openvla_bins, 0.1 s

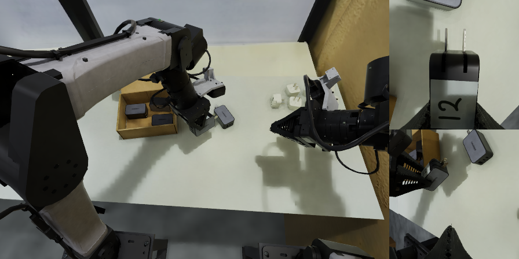R 172 -5 432, -62 -1 78, 74 33 59, 0. L 7 -17 542, 30 57 76, 59 51 -62, 29. Camera 567, -5 -47 -88

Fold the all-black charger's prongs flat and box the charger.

114 128 138 119 117 133 0 124 129 128 134 149 144 47
